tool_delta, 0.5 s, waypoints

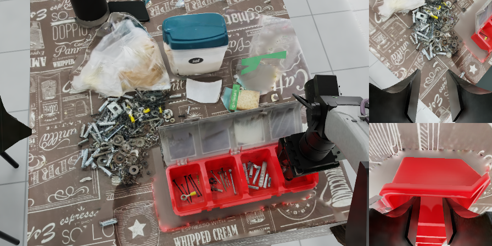R 202 841 315, -2 100 3, 22 3 -98, 33. L -306 631 318, 58 58 57, 79 -22 -57, 38. Camera 868, -2 89 45, 100 2 0

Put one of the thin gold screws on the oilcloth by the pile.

R499498510500501501499 L500500500500500500501
